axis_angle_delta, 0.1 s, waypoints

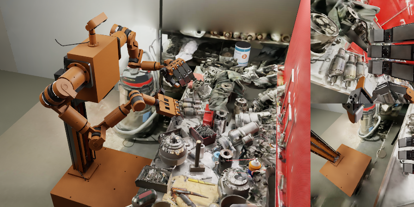R 357 74 117, -80 13 -58, -55 23 80, 114, tips -130 -32 146, -225 -161 110, -204 -194 105, -177 -219 83. L 449 310 172, 43 1 -90, 90 -12 43, 22, tips -133 67 122, -119 91 118, -95 117 119, -72 141 108. Camera 915 -1471 1281, -28 78 -56, 94 34 0

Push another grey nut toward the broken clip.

right position: 0.9 0.3 2.0; rotation: -0.23 -0.91 -0.34 0.3; gripper: 11.4; thumb: 0.0 0.0 0.0; ring: 0.0 -0.2 0.8
left position: 0.0 0.0 0.0; rotation: -0.21 -0.97 -0.09 0.2; gripper: 2.1; thumb: 0.0 -0.1 0.1; index: 0.0 0.0 0.0; middle: 0.0 0.0 0.0
